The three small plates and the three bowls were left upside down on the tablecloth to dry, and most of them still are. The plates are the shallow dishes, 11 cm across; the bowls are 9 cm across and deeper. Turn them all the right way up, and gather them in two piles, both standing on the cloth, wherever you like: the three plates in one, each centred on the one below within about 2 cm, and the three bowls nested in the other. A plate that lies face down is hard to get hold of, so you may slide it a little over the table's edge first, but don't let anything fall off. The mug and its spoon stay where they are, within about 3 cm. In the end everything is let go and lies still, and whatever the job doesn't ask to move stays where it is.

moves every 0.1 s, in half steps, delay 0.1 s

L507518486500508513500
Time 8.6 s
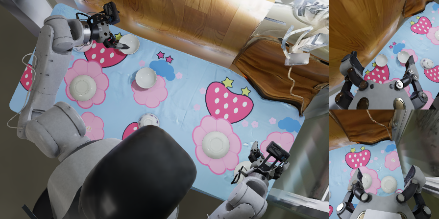C582 R596815258549559564579501439121e515809165 L464807365578556527533500406121e392794277

L515538471499514524500
L519544463499518527500e457468521
L519544463499516527500e450460524
L516550460499516530500
L519548460498516525500
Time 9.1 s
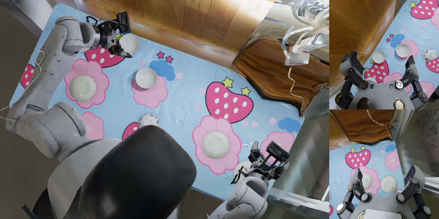C582 R596815258549559564579501439121e515809165 L468817358567571519522506403121e387790280

L519544463499516524500e477472532
L521542466501516523500e476468539
L517546462499516524500
L517548462498514523500
L518544466499516524500
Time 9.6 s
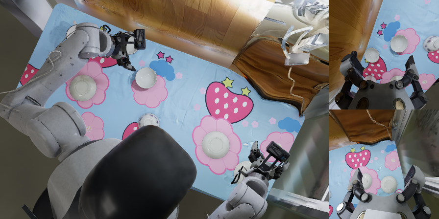C582 R596815258549559564579501439121e515809165 L472829349552585510507508401121e383785288

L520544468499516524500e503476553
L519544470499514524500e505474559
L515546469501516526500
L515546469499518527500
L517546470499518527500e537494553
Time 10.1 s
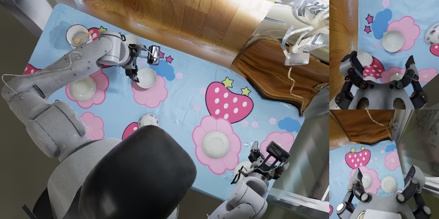C582 R596815258549559564579501439121e515809165 L476841340533594504492507401121e387782299

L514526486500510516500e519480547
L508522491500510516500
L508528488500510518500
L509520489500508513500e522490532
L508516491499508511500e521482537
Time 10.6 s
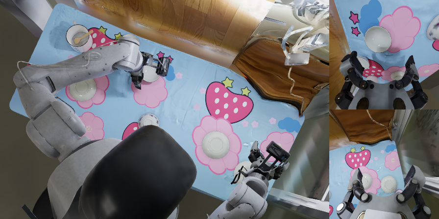C582 R596815258549559564579501439121e515809165 L479849336517599501481504402121e395782307

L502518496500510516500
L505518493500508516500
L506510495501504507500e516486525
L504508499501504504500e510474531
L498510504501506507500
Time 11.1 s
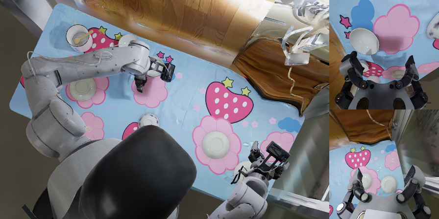C582 R596815258549559564579501439121e515809165 L479853334506600500474502403121e400779314

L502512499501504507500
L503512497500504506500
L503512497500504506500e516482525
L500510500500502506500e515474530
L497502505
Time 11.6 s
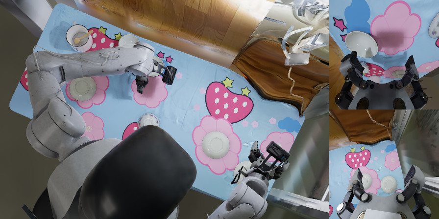C582 R596815258549559564579501439121e515809165 L480856333500600499471500404121e403777318

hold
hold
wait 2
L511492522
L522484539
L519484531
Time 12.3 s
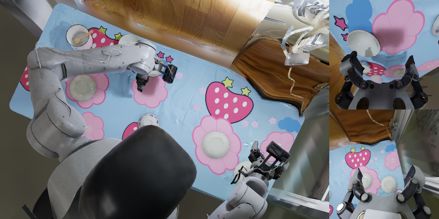C582 R596815258549559564579501439121e515809165 L481854337500600499471499404121e406775320

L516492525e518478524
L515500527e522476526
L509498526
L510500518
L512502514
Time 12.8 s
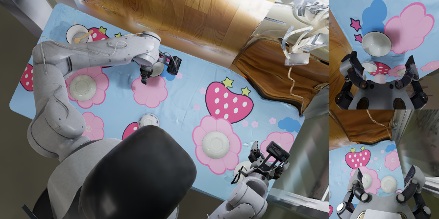C582 R596815258549559564579501439121e515809165 L484853342500600500471500404121e410773324

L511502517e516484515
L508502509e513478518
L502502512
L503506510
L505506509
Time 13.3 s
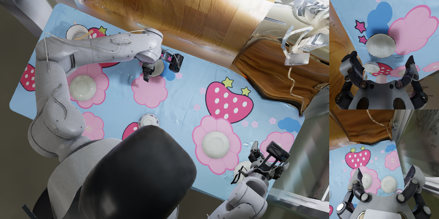C582 R596815258549559564579501439121e515809165 L486854345500600500471500404121e412770326

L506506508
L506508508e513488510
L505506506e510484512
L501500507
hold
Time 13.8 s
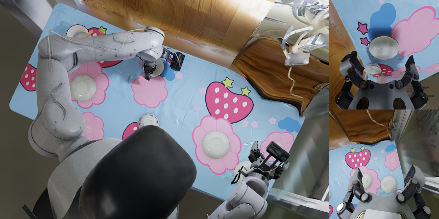C582 R596815258549559564579501439121e515809165 L487856347500600500471500404121e414769327

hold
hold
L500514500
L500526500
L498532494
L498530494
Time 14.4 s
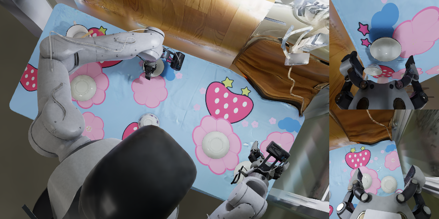C582 R596815258549559564579501439121e515809165 L487859347500600500471500404121e415770327

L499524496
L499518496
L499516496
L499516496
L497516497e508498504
